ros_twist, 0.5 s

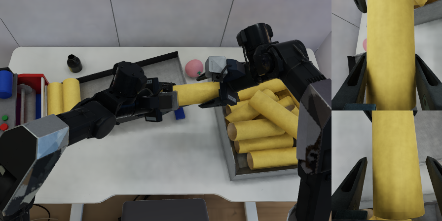R 372 -110 247, 7 74 -67, 99 -1 10, 74. L 370 -31 228, 44 -74 -51, -81 -9 -57, 54. Camera -7 3 863, 47 -2 -88, -2 -100 1

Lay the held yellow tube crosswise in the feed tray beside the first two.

right_twist: {linear: {x: -0.009, y: -0.049, z: 0.077}, angular: {x: -0.02, y: 0.00, z: -0.05}}
right_gripper: {position: 0.076}
left_twist: {linear: {x: 0.011, y: 0.059, z: -0.024}, angular: {x: -0.03, y: 0.05, z: 0.24}}
left_gripper: {position: 0.042}
